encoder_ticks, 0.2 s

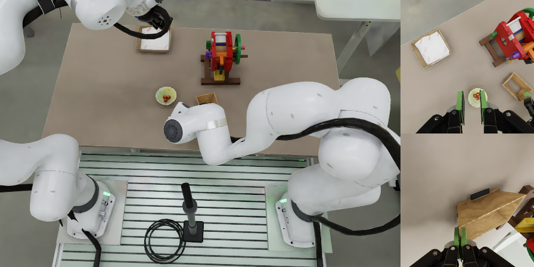R joints 2 3 64 -138 -49 119 2, 296 -60 38, 51 -37 -78, 86 27 44, 4. L joints -86 -31 43 -120 30 118 -27, 470 128 332, 33 -20 -92, -41 -91 5, 28. Camera -204 -17 1076, 38 0 -92, 4 -100 1
2075,2081,2777,476,1495,3406,2066,4,1066,1692,2543,685,2389,3390,1737,28

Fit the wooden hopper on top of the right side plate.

2072,2034,2778,474,1542,3417,2025,0,1066,1692,2543,685,2389,3390,1737,27
